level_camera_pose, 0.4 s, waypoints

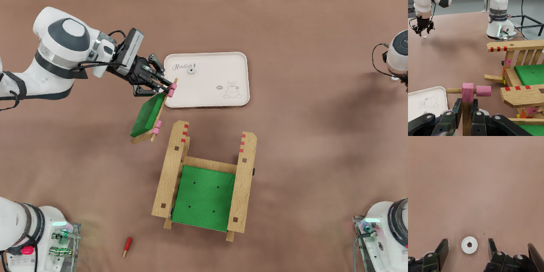R 661 1000 598, 43 87 24, 51 -1 -86, 56. L -119 796 439, 80 55 -24, -29 1 -96, 14. Camera 1034, -2 94 35, 100 2 0
R665750400543587524551499414056 L470699360580555476471501404014

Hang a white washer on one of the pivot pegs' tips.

R667754401543587526552500414056 L470699360580555476471501404000
